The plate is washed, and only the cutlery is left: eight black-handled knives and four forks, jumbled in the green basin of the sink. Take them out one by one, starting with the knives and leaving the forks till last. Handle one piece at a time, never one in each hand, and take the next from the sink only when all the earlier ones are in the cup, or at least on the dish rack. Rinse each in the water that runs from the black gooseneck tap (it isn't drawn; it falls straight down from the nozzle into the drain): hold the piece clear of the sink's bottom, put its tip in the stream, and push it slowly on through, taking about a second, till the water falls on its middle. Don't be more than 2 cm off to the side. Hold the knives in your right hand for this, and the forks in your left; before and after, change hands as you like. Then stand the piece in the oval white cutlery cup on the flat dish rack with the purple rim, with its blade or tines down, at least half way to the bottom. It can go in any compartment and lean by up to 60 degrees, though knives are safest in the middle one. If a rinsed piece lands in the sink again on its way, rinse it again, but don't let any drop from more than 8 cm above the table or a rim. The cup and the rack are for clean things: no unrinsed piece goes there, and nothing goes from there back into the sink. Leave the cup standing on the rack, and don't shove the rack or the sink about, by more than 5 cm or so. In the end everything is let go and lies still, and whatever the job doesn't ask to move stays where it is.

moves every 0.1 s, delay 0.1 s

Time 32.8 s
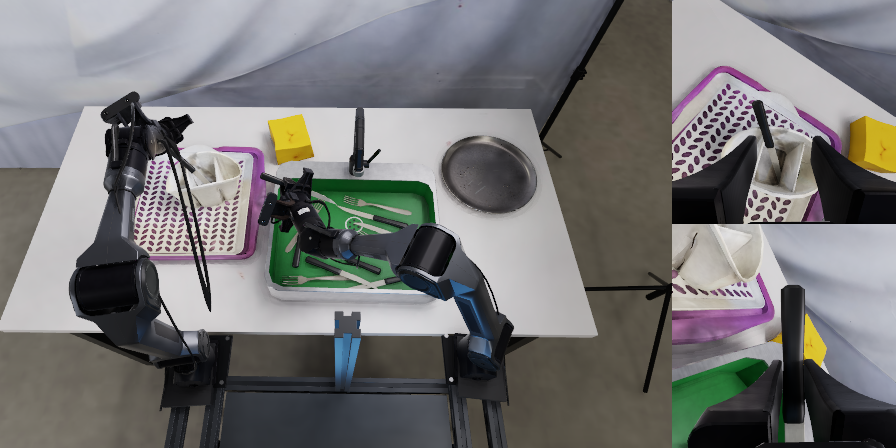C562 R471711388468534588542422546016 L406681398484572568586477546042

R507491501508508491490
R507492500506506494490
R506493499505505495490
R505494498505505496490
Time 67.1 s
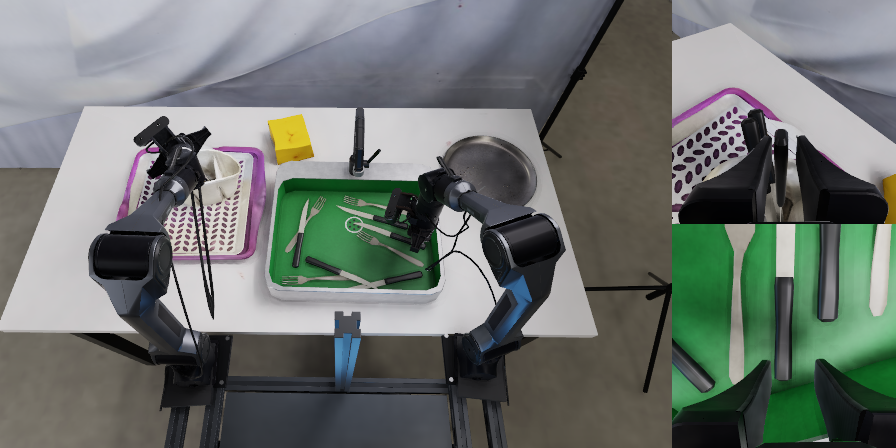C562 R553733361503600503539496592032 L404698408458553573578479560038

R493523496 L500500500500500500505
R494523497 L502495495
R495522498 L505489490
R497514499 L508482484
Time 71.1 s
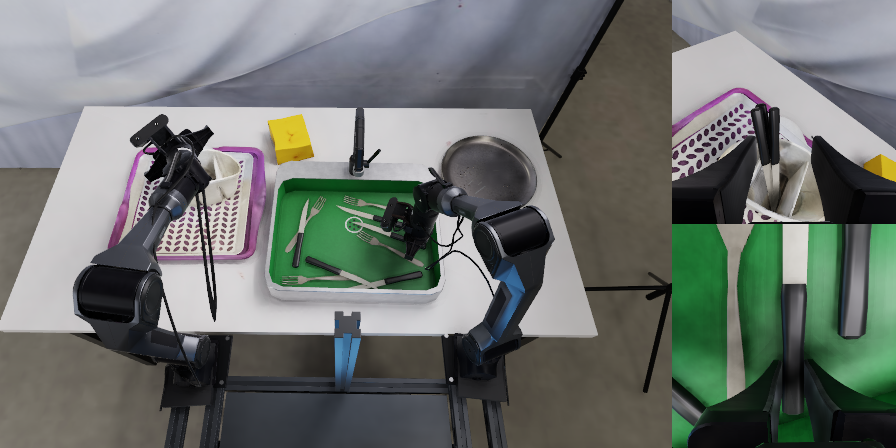C562 R551740360503600502541497591016 L410685398458553574578479560042

R494453504505501500490
R496452506508501499490
R504459511514500497490
R512465515520499495490
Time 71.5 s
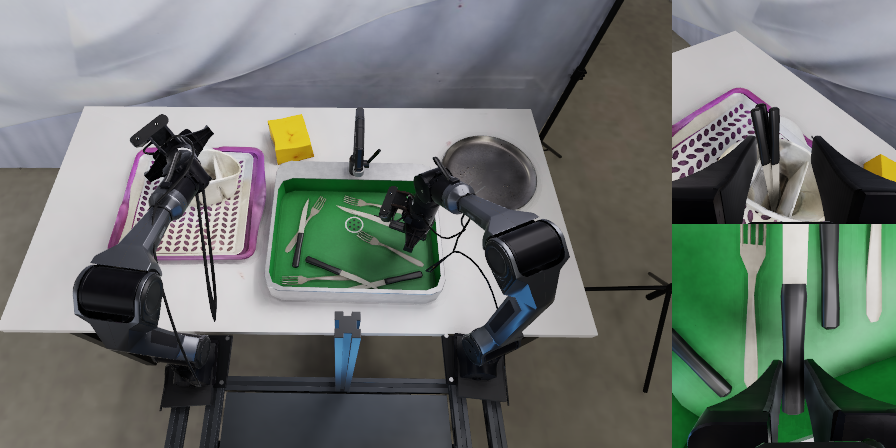C562 R549727361502600507542493590016 L410685398458553574578479560042

R518472518524497494490
R520478518525495493490
R518481519525493494490
R517481519525492494490
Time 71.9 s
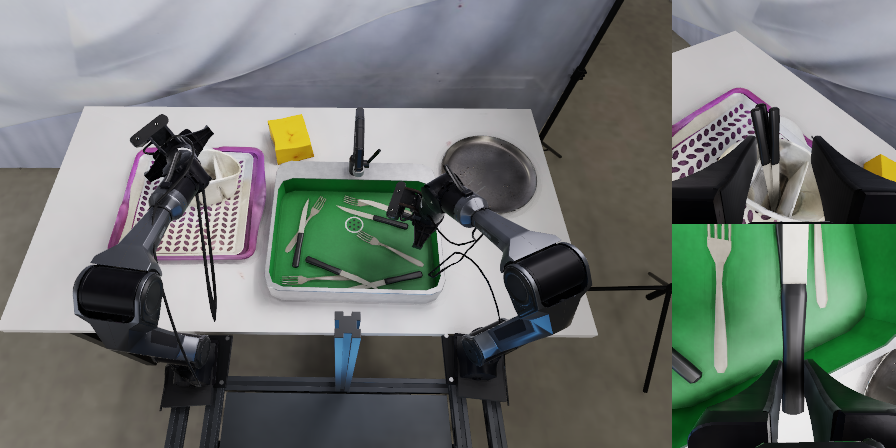C562 R555720365507595529539470587016 L410685398458553574578479560042

R515480519525490494490
R513480518524488493490
R510480516523486493490
R508480514522484492490
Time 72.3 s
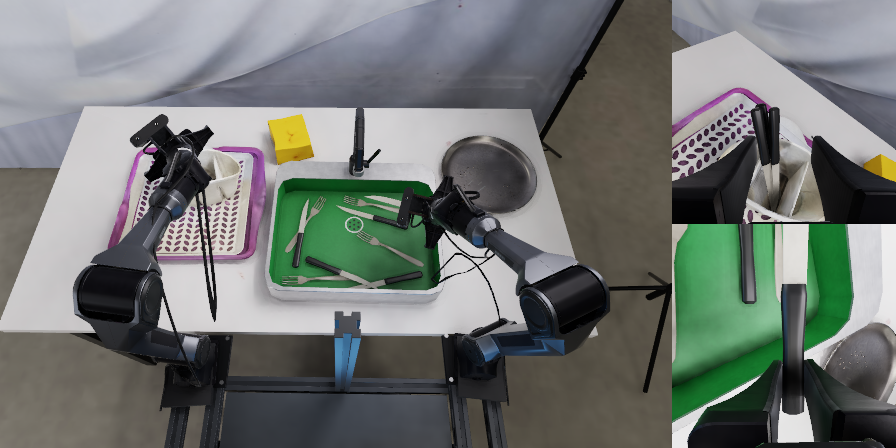C562 R560716370509585553526447581016 L410685398458553574578479560042

R502480513520483492490
R496480513518482491490
R495484510513487494490
R496488507508493497490
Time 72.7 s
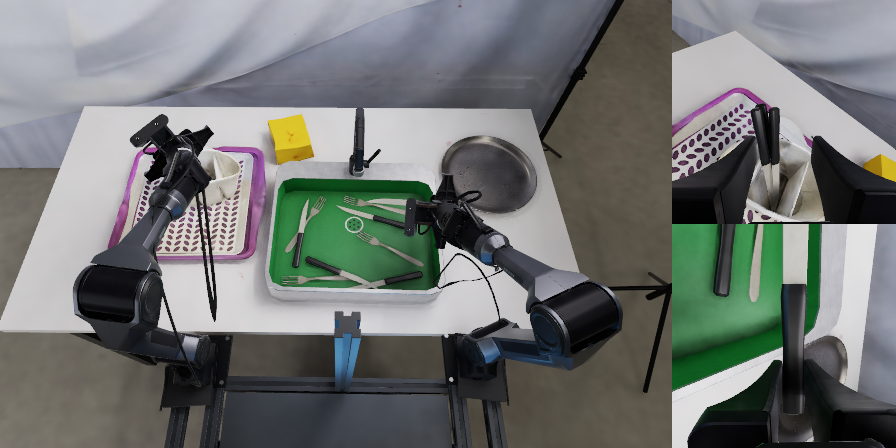C562 R561712373505572569506431572016 L410685398458553574578479560042

R498491504504497500490
R499493503
R499493503
R499493503
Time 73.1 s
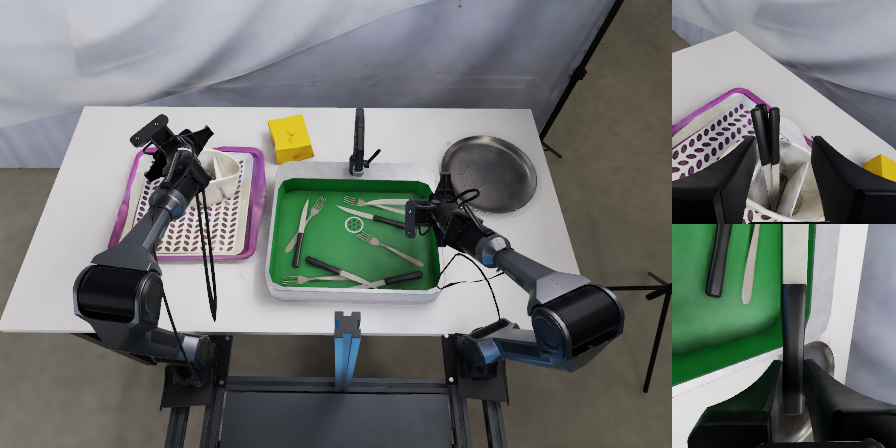C562 R560711374503570572502428570016 L410685398458553574578479560042

R500495502
R500496502
R500497502
R500498502
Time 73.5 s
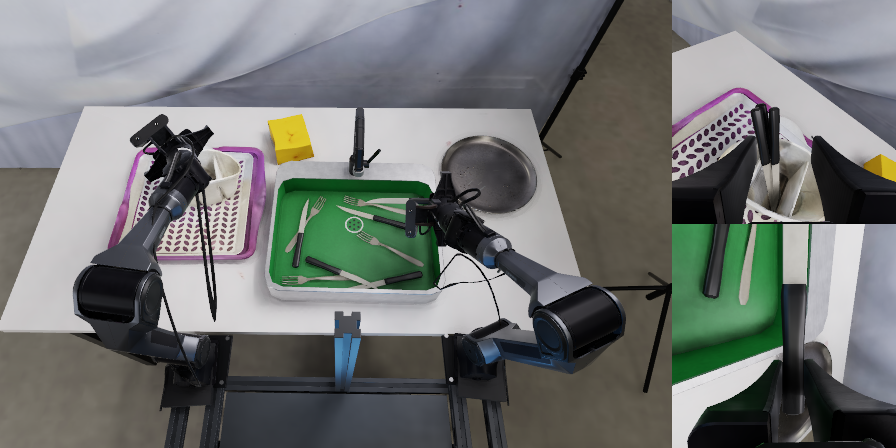C562 R560710374502569572502428569016 L410685398458553574578479560042

R500498502
R499498501
R499498501
hold
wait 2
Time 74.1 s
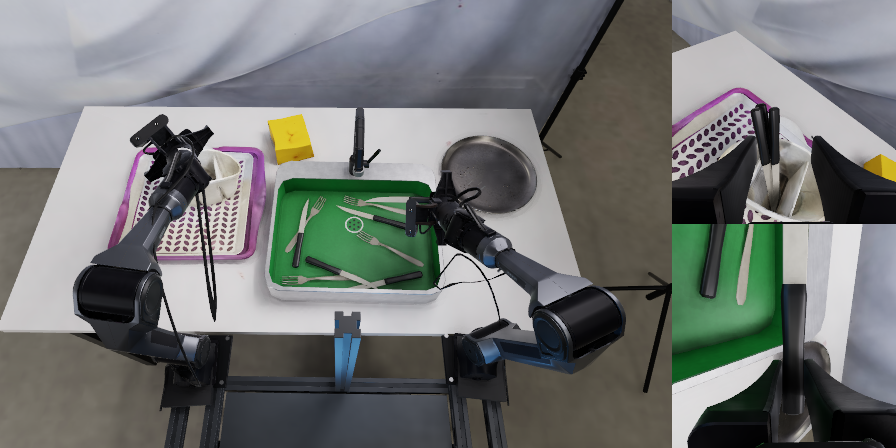C562 R560710375502568573502427568016 L410685398458553574578479560042

hold
R495500500
R490500500
R483501500
R479502500
R478504500
R478504501
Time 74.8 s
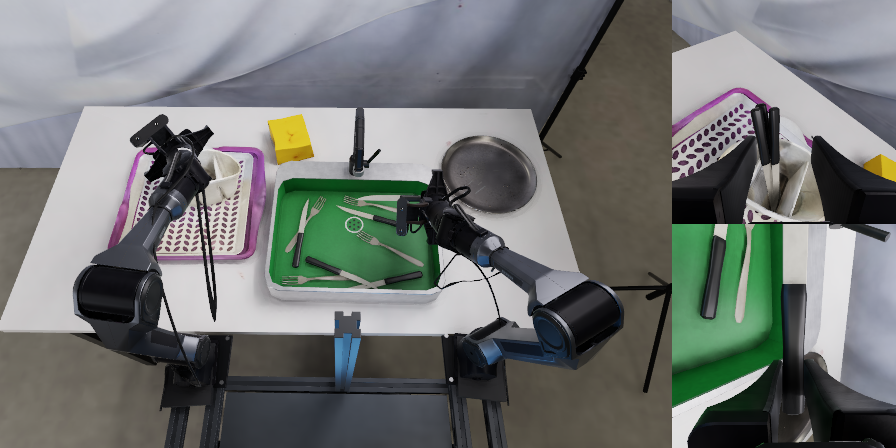C562 R554708375500568574504426568016 L410685398458553574578479560042

R478504501
R478504501
R478504501 L505501498498501500500
R478504501 L510502496495503500500
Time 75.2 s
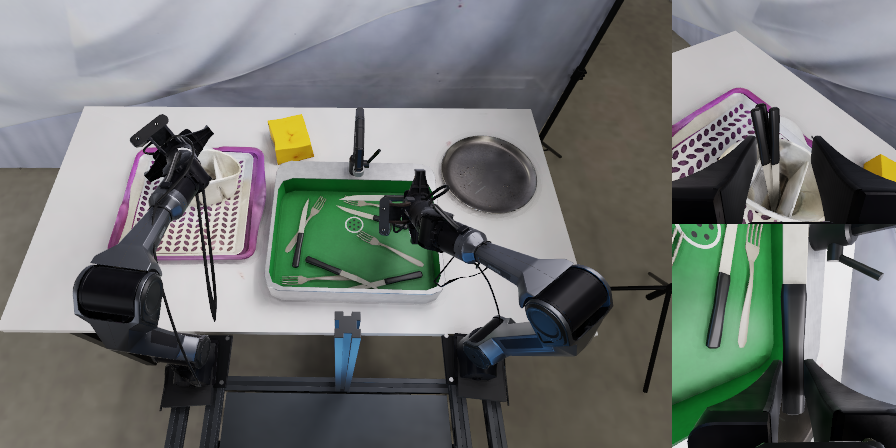C562 R543708375499568573504427568016 L410685398458553573578480560042

R477504501 L517504492492506499500
R477503501 L523504490490509499500
R478503501 L527503488489511498500
R478504500 L528504488489512498500
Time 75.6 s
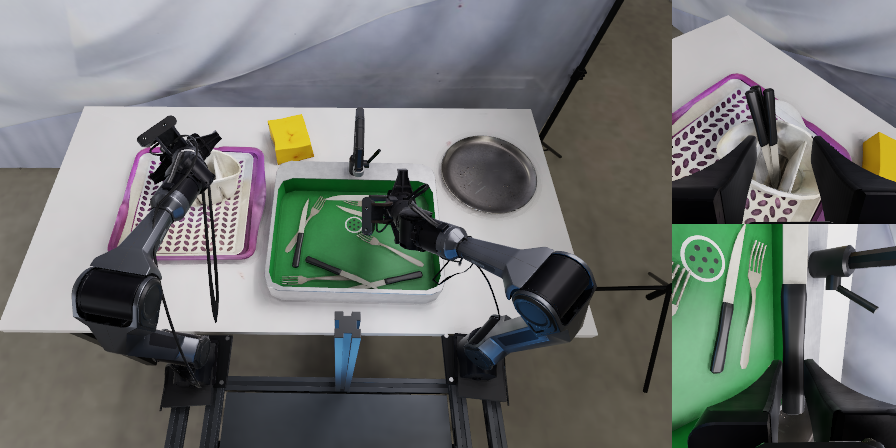C562 R535708376499568573503427568016 L416687395463560571581484556042

R478504500 L528504487489512499500
R478505500 L528504488489513499500
R476513496494502504490 L528503488490514499500
R474521492489502509490 L528502488490515498500
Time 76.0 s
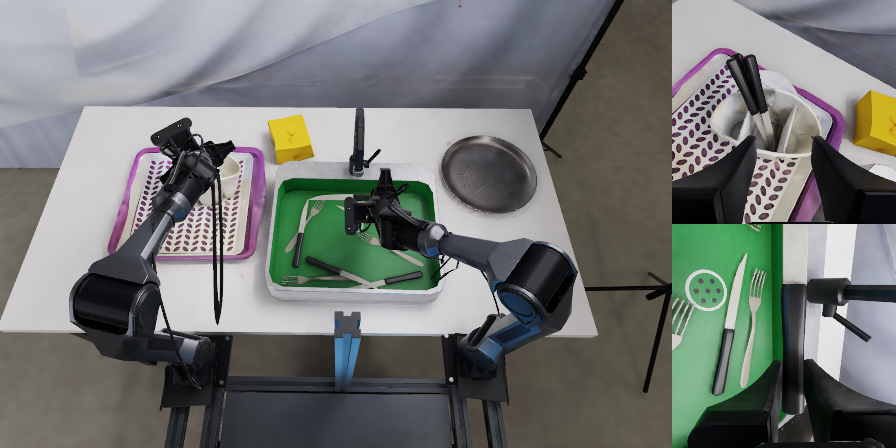C562 R527708376499568573503427568016 L425689390473570566588490547042

R472527489486495510490 L527502488491515498500
R469528488487487509490 L527502488491515498500
R470522491491480506490 L527502489492516499500
R473517494496477504490 L527501489493516499500
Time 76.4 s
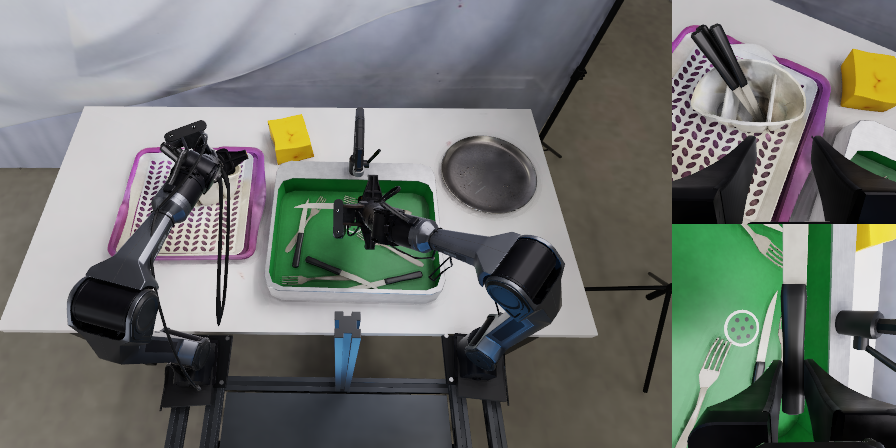C562 R517715372487576563505437577016 L433691385485578561594492533042

R476513495500476503490 L527501489493516498500
R477511495503475502490 L526501489494516498500
R479507497506476501490 L526500489494517498500
R480504498508477501490 L526500489495517498500
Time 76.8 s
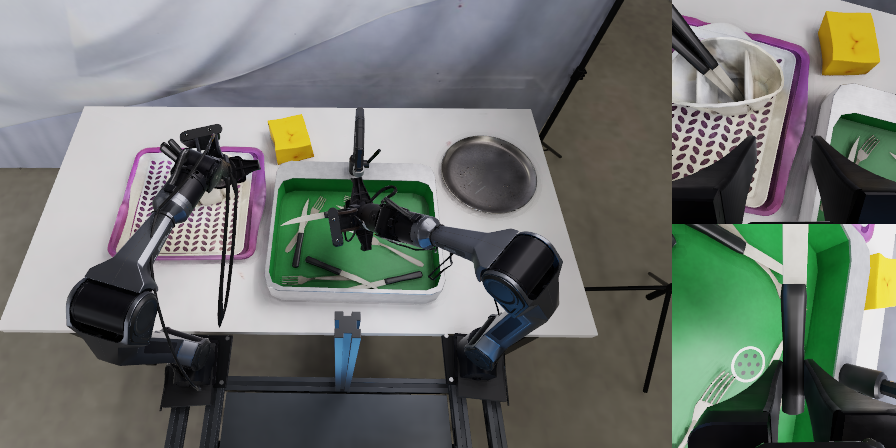C562 R508716372467574558487436575016 L441692381496583556598493516042

R481501499511479501490 L526500489495517497500
R482499499512480501490 L525500489495517497500
R483497500514481501490 L525499490496517497500
R484496501516481500490 L525499490496517497500
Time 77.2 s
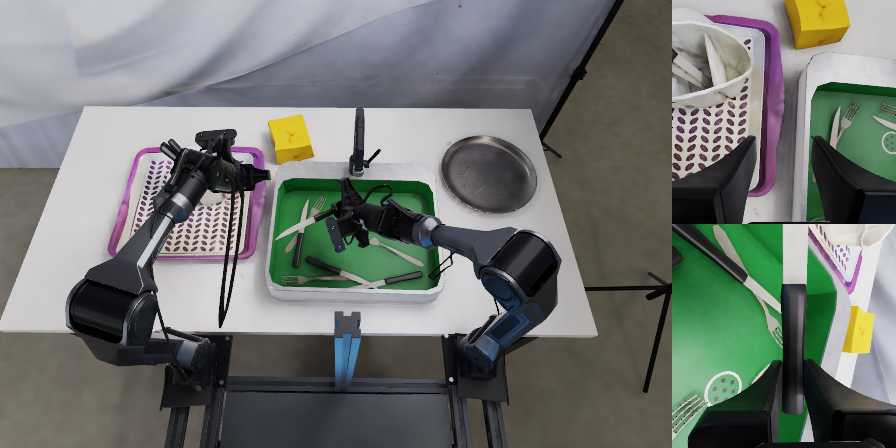C562 R500713373449564557471425559016 L450693376510587548600491496042

R485495501518482499490 L525500490497517497500
R486494502518484500490 L526500490497518497500
R488493503519486500490 L525501490497518497500
R488493502520487499490 L525501490497518496500
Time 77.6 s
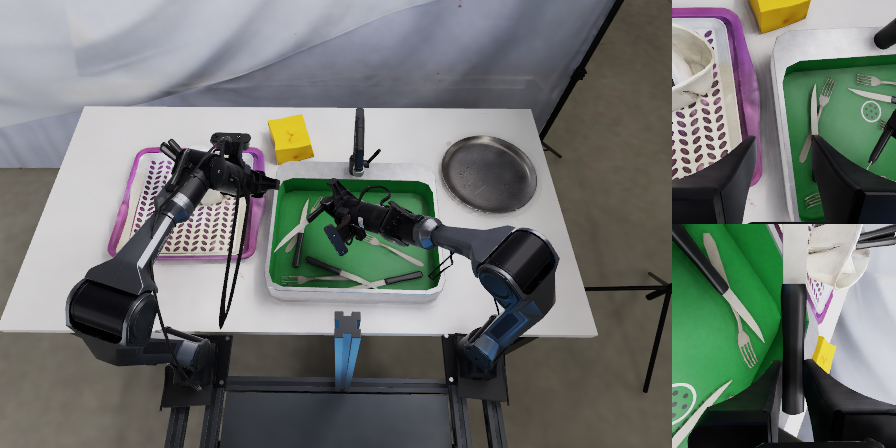C562 R494709374436551558462414534016 L458693371521588542597488478042

R489493502521488499490 L525503490497517496500
R490493503521489499490 L526504490497517496500
R490492502521491498490 L526504490498517496500
R491492502522492498490 L526504491498517495500
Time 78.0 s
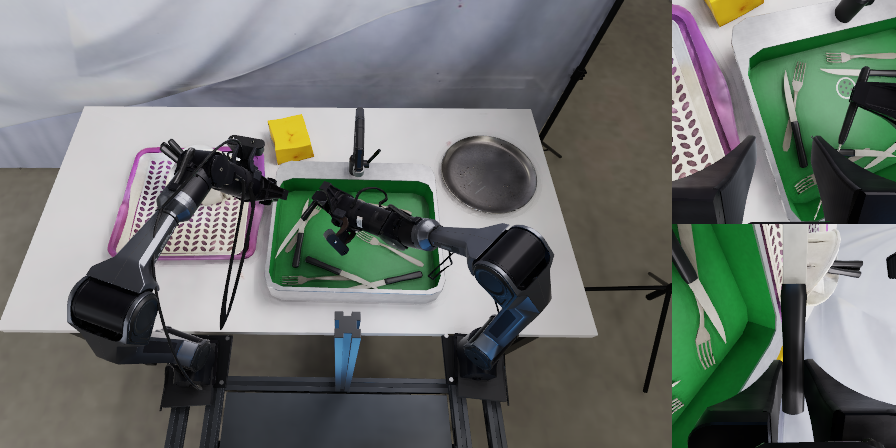C562 R490704376429538559459409510016 L464694368530589535591484462042

R492492502523493497490 L527506491498517495500
R492492501523494497490 L528508491498517494500
R494497499515496498490 L527512494498515495500
R496502497507498499490 L526516496498513495500
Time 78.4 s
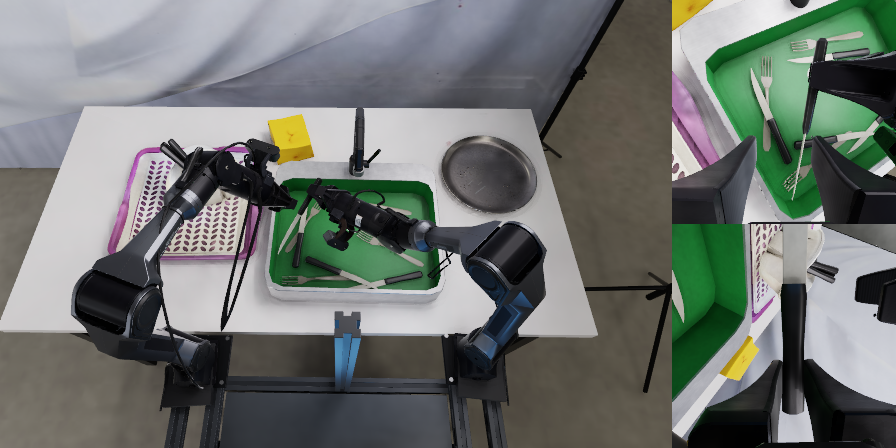C562 R487698378425524562458411482016 L472695364541587527582478446042

R499506496 L522521500499508497500
R500509496 L517522503500504498500
R500509496 L512520506
R500509496 L508514505
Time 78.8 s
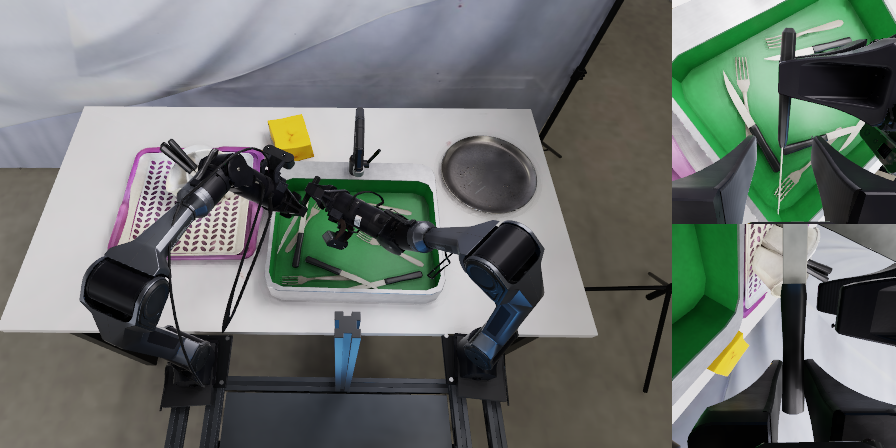C562 R486697378424521562458412478016 L479701363546586521575476439042

R500507497 L506512505
R500504499 L506512504
L506512504
L506512504
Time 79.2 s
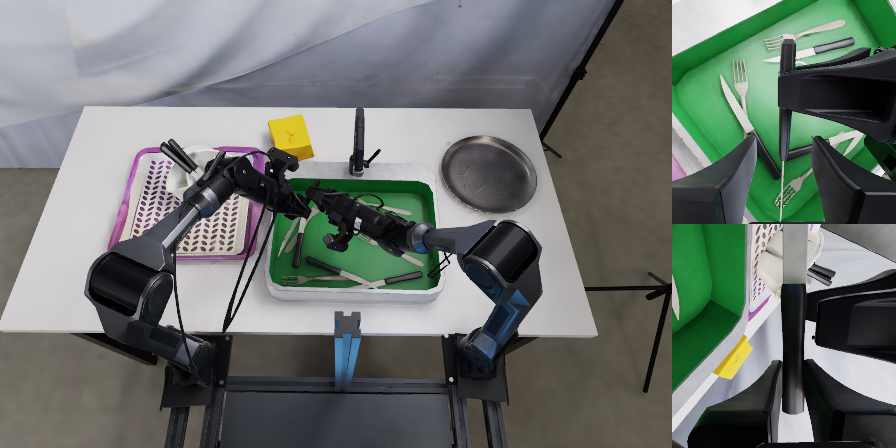C562 R486699377424522562457412479016 L480703364546586522575476439042

L506512504
L506512504
L505511503
L503508503
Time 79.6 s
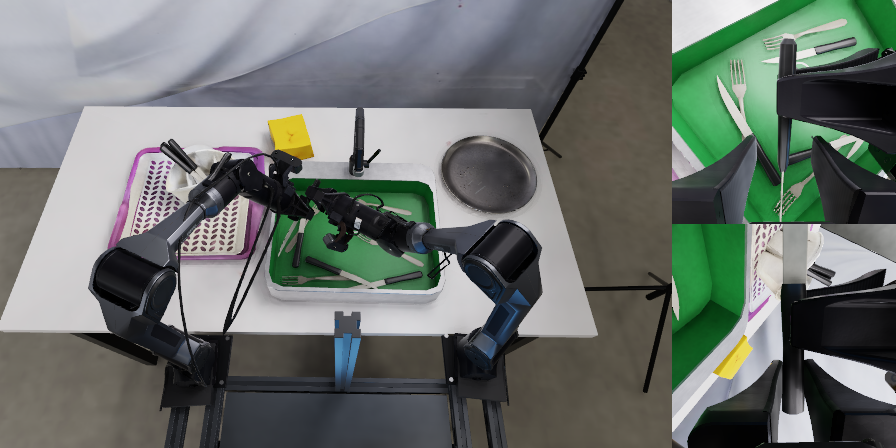C562 R486699377424522562457412479016 L482706365546586522575476439042

L502506502
L502505502
L502505502
L502505502
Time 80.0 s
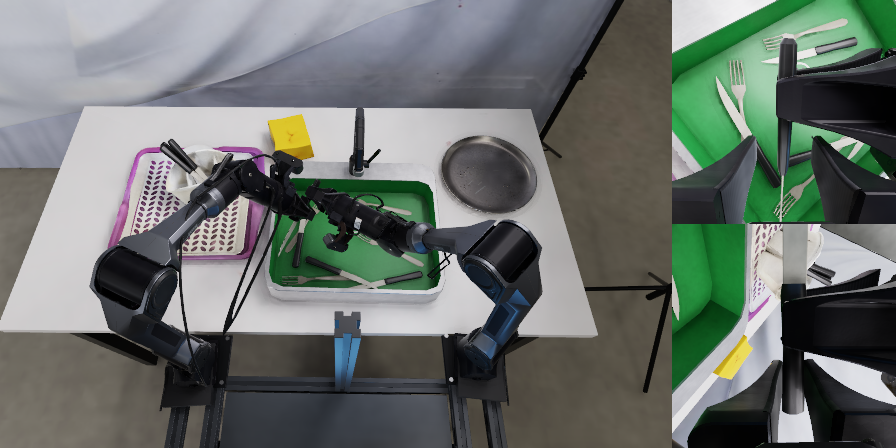C562 R486699377424522562457412479016 L482706365546586522575476439042

L501504501
L500502501
hold
hold
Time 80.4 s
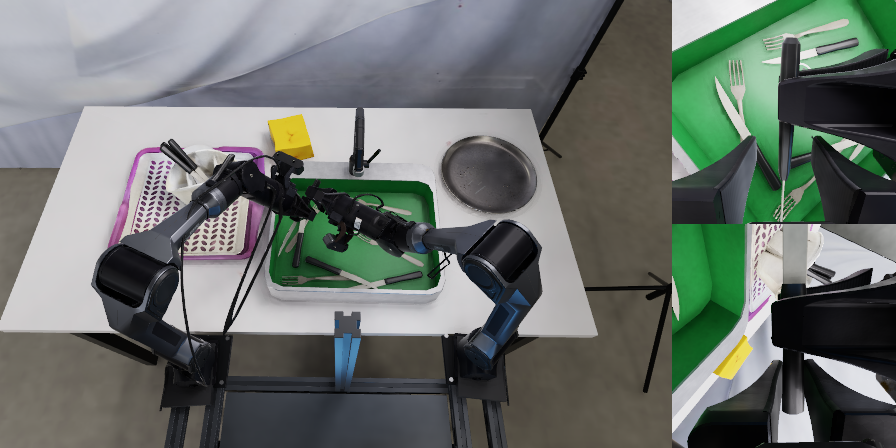C562 R486699377424522562457412479016 L482707365546586522575475439042

hold
L500500500500500500460
L500500500500500500460
L500500500500500500474
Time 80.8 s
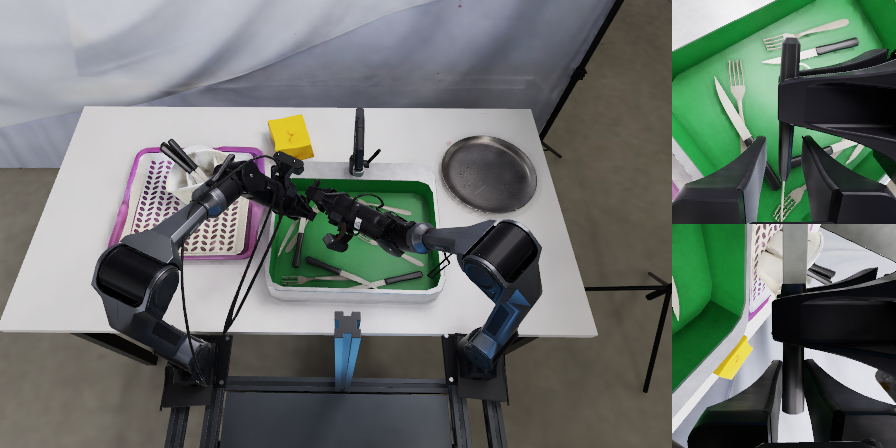C562 R486699377424522562457412479016 L483707365546586521575475439018

L500500501500500500492
L500500501500500500492
L500500500500500500492
L500500500
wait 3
R500500500500499500517
R500500499500499500517
R499500499500500500513
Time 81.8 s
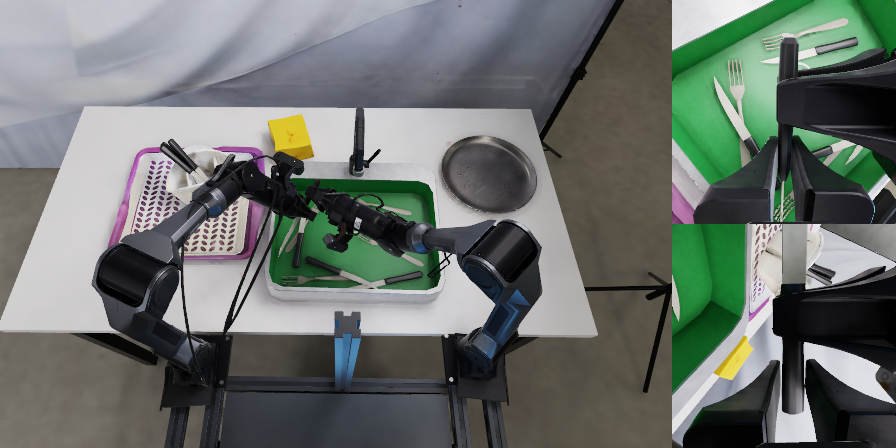C562 R486699377424522561458412479024 L483708365546586521575475439009

hold
R506498495
R512497491
R521495483499500499500
